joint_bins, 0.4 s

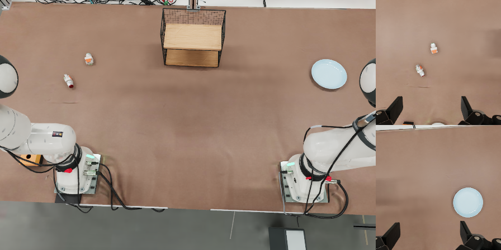R joints -4 -1 2 -89 -1 95 2, 580 -533 498, 10 -4 -99, -5 -100 4, 89. L joints 1 -6 -5 -90 3 84 -6, 512 527 514, -1 5 -100, 5 -100 -5, 88. Camera -244 -14 1179, 36 2 -93, 4 -100 -1

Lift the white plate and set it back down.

123 122 123 110 137 139 119 136 129 122 130 113 128 137 126 189
